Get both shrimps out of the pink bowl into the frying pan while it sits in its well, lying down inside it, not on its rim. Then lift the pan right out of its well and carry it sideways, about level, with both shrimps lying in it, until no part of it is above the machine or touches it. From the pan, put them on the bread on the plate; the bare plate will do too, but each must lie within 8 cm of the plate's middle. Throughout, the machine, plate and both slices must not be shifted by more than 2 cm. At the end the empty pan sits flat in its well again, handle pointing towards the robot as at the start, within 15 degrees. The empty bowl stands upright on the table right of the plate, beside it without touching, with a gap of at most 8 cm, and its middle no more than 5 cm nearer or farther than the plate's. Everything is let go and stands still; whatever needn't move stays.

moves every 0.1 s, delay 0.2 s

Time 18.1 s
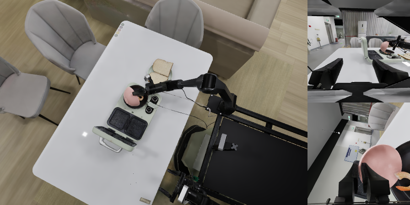C575 R471751330404490473486598515005 L515751214412504547547503588083

R501481499499501504496
R501482499499501504496
R501482500499501504496
R501482500499501504496
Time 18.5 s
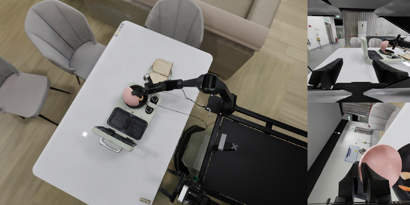C575 R470749330404490472486598515005 L515751214412504547547503588083

R501484500499501503496
R501489501499501502496
R500495501
hold
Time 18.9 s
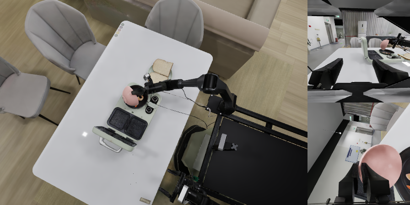C575 R471745329405487473483597514005 L515751214412504547547503588083

hold
hold
hold
R503498505506506497496
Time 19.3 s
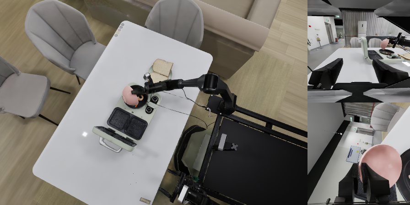C575 R471745330405487473483598514005 L515751214412504547547503588083

R507495510511511494496
R513498520520517488496
R518504527525521484496
R521513534529522479496
R522519538530521476496
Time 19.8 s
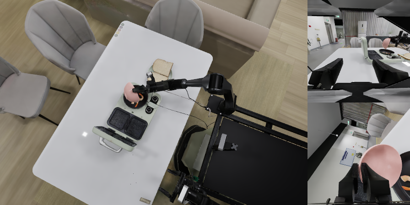C575 R473742334401497484492595529005 L515751214412504547547503588083

R523525540530516472496
R525527542531513470496
R527530544530508467496
R528529549530505466496
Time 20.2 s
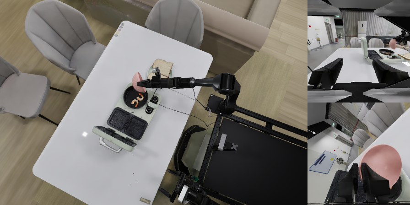C575 R482746347405527512529576559005 L515751214412504547547503588083

R531528552528501465496
R524522539521498474496
R526523539519496472496
R534526546519492468496
